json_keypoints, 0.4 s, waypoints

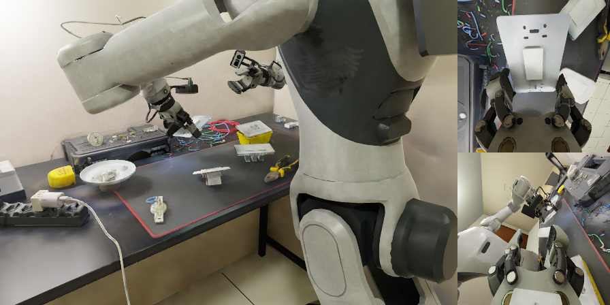R 472 -74 225, -8 100 3, 50 7 -86, 53. L 402 160 98, -3 -52 -85, -96 -21 16, 86. Camera -419 628 420, 74 -56 -38, -61 -80 0
{"right": {"points": [482.3, -193.9, 221.3, 453.9, -77.0, 256.8, 490.7, -71.8, 193.6]}, "left": {"points": [404.9, 222.4, 200.1, 350.7, 148.4, 106.4, 452.6, 170.9, 89.3]}}

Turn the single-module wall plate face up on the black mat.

{"right": {"points": [482.3, -194.1, 221.2, 453.9, -77.1, 256.8, 490.8, -72.0, 193.5]}, "left": {"points": [405.4, 204.4, 177.2, 363.7, 170.7, 62.6, 443.6, 174.8, 60.3]}}
